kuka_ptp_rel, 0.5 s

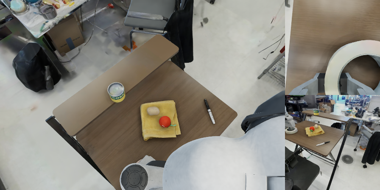R joints 38 51 1 -123 -7 174 81, 381 327 21, -1 0 -100, 17 -98 0, 20. Camera 349 324 812, 36 -29 -89, -64 -77 -1

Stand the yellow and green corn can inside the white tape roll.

PTP_REL {A1 0.00, A2 0.00, A3 -0.05, A4 -0.17, A5 0.00, A6 0.28, A7 0.06}
GRIP(45.2)
